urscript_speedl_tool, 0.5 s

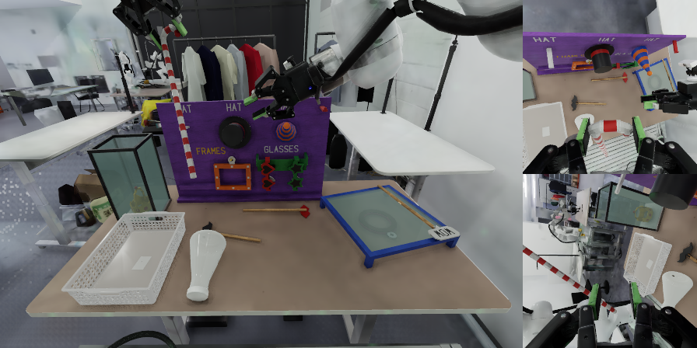R -28 138 597, -91 42 7, 42 87 27, 36. L -203 -23 611, 39 86 34, 92 -36 -14, 53. Camera 558, -2 48 88, 100 4 0

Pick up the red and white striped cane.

speedl(in_tool([-0.017, 0.002, -0.006, 0.12, -0.15, -0.02]), a=5) # right
rq_move(142) # right
speedl(in_tool([-0.031, 0.052, 0.090, -0.24, -0.18, -0.11]), a=5) # left
rq_move(213) # left
